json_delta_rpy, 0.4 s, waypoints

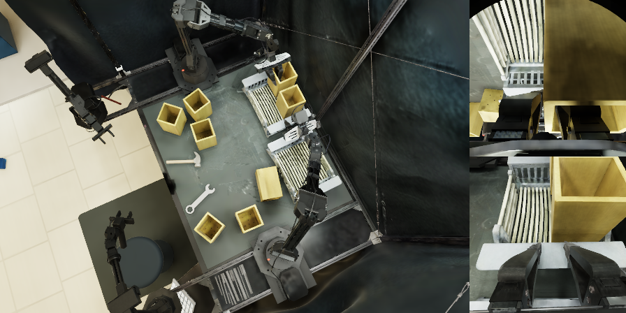R 289 38 100, -1 84 -54, 100 3 2, 30. L 290 191 179, 2 -57 -82, 100 3 1, 7. Camera -143 -323 1426, 10 22 -97, 91 -41 0

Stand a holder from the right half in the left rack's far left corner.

{"right": {"position": {"x": -7.7, "y": -0.4, "z": -10.6}, "rotation": {"roll": -1.2, "pitch": 1.0, "yaw": 0.6}}, "left": {"position": {"x": -2.4, "y": 0.2, "z": -34.0}, "rotation": {"roll": 0.2, "pitch": 0.4, "yaw": -0.7}, "grip": 0.00}}
